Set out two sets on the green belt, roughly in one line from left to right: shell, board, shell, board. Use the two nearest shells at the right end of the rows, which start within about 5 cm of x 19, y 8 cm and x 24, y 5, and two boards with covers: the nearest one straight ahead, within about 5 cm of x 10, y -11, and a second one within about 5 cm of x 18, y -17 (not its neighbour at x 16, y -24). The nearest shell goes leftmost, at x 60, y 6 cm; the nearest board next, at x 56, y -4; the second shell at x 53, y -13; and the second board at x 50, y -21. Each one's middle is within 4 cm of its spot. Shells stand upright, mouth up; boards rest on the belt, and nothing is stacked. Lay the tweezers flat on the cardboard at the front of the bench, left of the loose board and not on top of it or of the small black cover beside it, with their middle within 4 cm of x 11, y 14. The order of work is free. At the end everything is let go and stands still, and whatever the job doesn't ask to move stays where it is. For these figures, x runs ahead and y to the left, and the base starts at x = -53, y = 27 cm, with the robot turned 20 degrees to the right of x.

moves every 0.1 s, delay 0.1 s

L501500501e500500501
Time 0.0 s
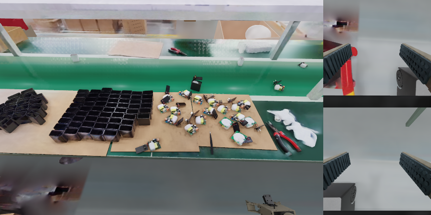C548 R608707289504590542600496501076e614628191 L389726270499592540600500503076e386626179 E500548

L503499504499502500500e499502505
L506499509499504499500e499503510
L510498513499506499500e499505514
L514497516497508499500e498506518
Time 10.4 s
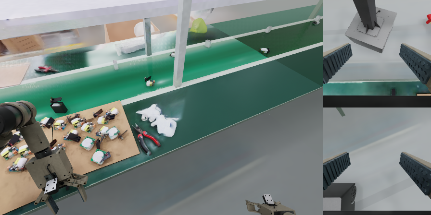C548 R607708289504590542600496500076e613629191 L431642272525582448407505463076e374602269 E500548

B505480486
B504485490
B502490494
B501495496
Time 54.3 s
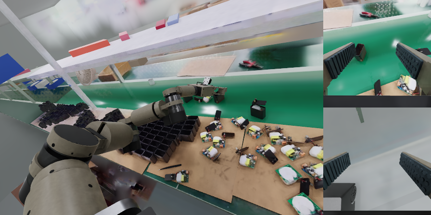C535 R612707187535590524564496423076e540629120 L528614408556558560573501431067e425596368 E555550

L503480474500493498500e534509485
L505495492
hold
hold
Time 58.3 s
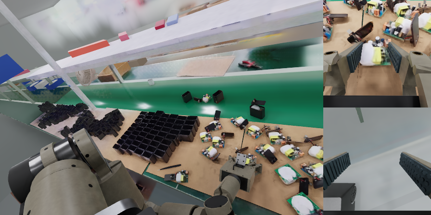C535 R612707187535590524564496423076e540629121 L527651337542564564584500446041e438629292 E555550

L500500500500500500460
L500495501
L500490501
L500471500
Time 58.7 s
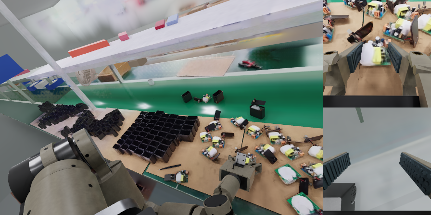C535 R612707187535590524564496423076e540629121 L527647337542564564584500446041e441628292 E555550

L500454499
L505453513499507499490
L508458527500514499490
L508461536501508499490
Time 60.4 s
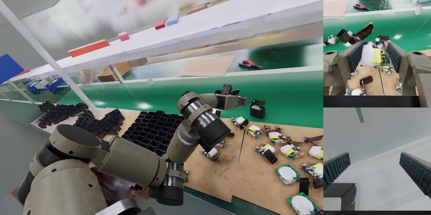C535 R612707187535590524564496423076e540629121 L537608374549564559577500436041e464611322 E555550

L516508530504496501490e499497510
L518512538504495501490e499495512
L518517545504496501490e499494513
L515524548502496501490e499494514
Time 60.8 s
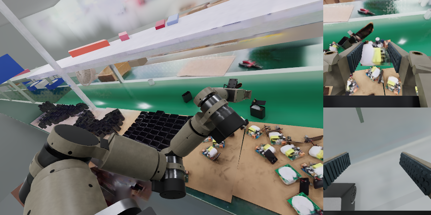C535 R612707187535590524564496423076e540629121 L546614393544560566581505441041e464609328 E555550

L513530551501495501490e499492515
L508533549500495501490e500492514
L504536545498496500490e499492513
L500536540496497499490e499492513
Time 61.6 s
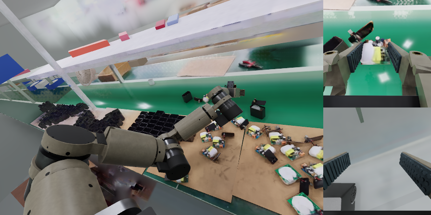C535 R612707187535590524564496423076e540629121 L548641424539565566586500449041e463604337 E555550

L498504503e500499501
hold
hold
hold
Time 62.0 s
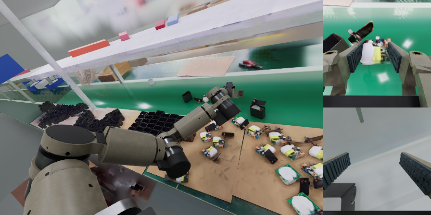C535 R612707187535590524564496423076e540629121 L547642424539565565586500449041e463604337 E555550

hold
L500506500
L501512501
L500514500
L500513500500499500490
L500513500
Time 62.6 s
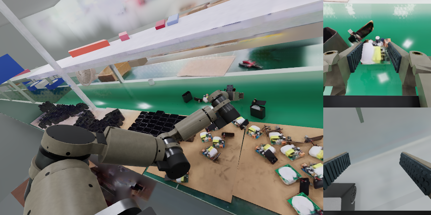C535 R612707187535590524564496423076e540629121 L547648425539565566586500450041e462604337 E555550

L500513500
L500508500
L500506500
L500508500
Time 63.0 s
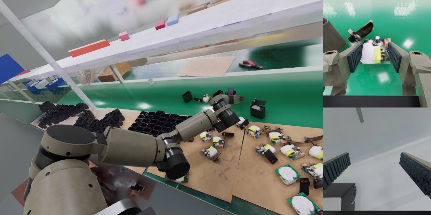C535 R612707187535590524563496423076e540629121 L548652425539565566586500450041e462604337 E555550

L500505500500500500520
L500501500500500500520
L500500500500500500517
hold
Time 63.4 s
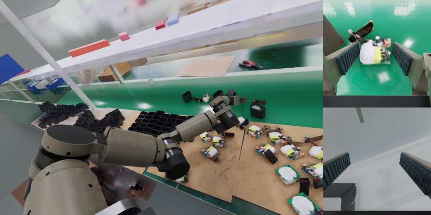C535 R612707187535590524563496423076e540629121 L547653425539565566586500450059e462605337 E555550

hold
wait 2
L500495500
L500490500
L501471500
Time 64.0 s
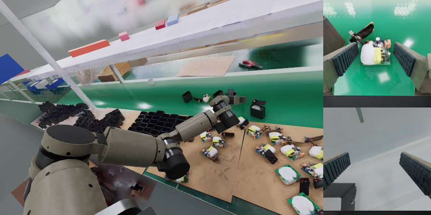C535 R612707187535590524564496423076e540629121 L547649425538565566586500450059e462604337 E555550

L501454500
L488455489
L474461478e488518491
L484482486e491511497
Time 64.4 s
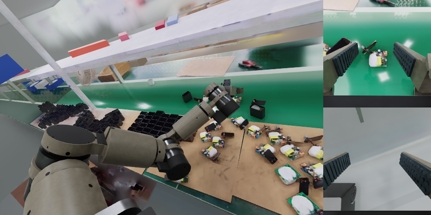C535 R612707187535590524563496423076e540629121 L541632420538565566586500450059e462605336 E555550

L498498497
hold
hold
hold
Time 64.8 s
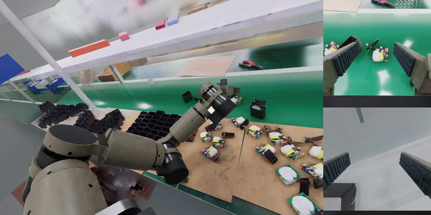C535 R612707187535590524564496423076e540629121 L541631419539565566586500450059e461607335 E555550

hold
hold
hold
hold
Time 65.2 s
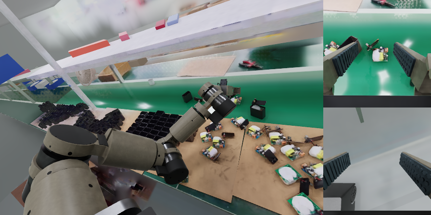C535 R612707187535590524564496423076e540629121 L541631419539565566586500450059e461607335 E555550

hold
hold
hold
hold
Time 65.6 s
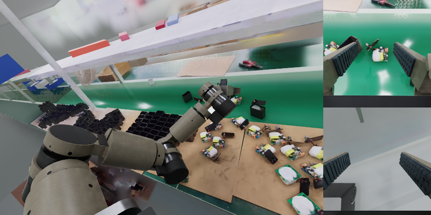C535 R612707187535590524564496423076e540629121 L541631419539565566586500450059e461607335 E555550

hold
hold
hold
hold
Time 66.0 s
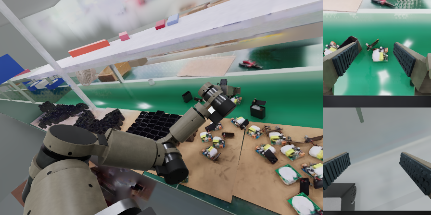C535 R612707187535590524564496423076e540629121 L541631419539565566586500450059e461607335 E555550

done
